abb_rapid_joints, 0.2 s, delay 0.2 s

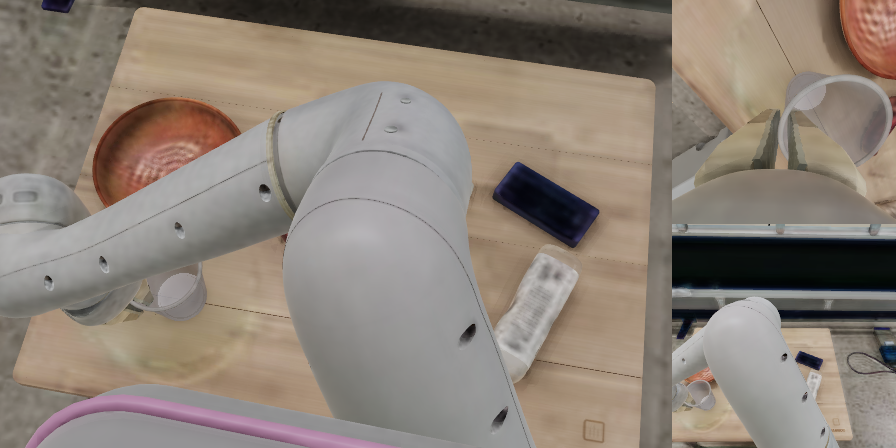R joints 42 41 52 92 -42 72 -135, 416 336 106, 14 -8 -99, 86 -49 16, 6. Camera 131 43 1068, 40 7 -91, 17 -98 0
MoveAbsJ [42.0,41.0,51.7,92.3,-42.2,71.5,-134.7], vmax, fine, tool0;
g_MoveTo 6.4;

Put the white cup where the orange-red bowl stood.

g_MoveTo 50.2;
